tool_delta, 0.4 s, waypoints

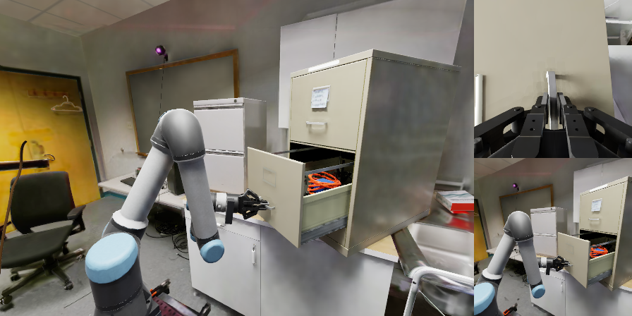R 99 363 700, 99 14 10, -14 99 -1, 11. Camera 583, -1 23 97, 100 3 0

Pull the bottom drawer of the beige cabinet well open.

R503500490500500500489
